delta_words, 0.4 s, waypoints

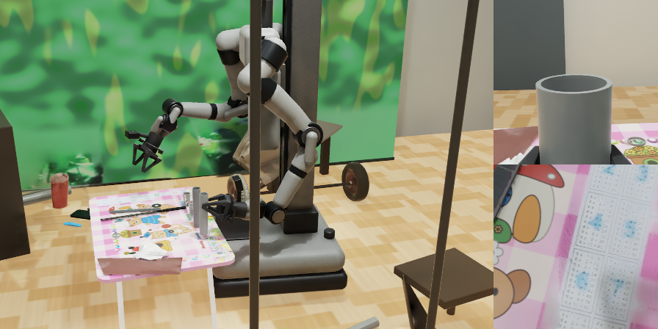R -395 721 1964, -48 82 -30, -52 0 85, 89. L -134 738 1650, -94 -25 -24, -25 1 97, 27. Base. Camera 857, 0 34 94, 100 0 0

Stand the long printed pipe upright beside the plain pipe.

R tipaway 0 L near 2 tipaway 0 close 27 B500500500
